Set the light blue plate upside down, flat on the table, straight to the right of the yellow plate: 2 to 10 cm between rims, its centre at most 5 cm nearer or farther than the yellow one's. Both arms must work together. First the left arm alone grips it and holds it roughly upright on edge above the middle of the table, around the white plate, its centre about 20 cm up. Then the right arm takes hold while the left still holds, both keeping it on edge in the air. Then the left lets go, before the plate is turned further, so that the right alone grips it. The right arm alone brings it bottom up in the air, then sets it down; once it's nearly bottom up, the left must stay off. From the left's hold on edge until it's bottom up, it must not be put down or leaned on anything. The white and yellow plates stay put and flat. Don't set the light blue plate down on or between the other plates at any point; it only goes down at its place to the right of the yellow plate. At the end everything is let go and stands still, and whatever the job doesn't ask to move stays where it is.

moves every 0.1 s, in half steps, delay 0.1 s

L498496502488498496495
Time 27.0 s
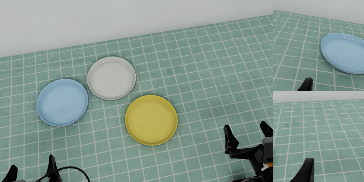C566 R578667295493533594600499507100 L429670273483537591597490522100

L497490506479494493495
L496482514468492487490
L493476521462490486492
L495478530460490482489
L495482536459490478492
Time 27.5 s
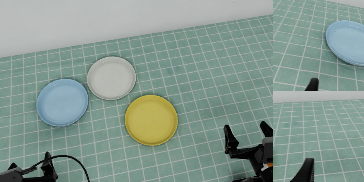C566 R578667295493533594600499507100 L428669275482555581595490528087

L493488543460492474489
L494492550460494472492
L495500558462496470489
L492504564464494468492
L486514567464494468489
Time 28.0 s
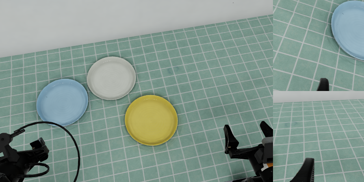C566 R578667295493533594600499507100 L426667284490580560591483538070

L481520570467494467492
L479530572469496465488
L477536571471496463491
L484524552482498473500
L483528548484496473492
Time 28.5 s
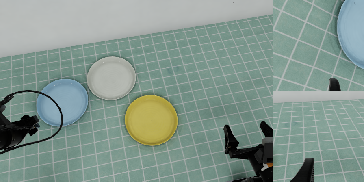C566 R578667295493533594600499507100 L420673299508592538583473548053

L481534548486496472492
L481536548486496472500
L484532540490498474491
L487526532493498479492
L490520527495498483500
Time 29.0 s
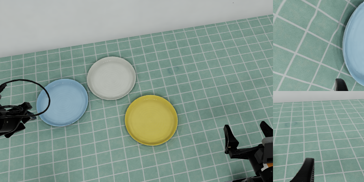C566 R578667295493533594600499507100 L415681307522593528577465554040

L493516521496498485500
L495512517496500487500
L498508516498500490500
L498508516498500490500
L498508516500500490500
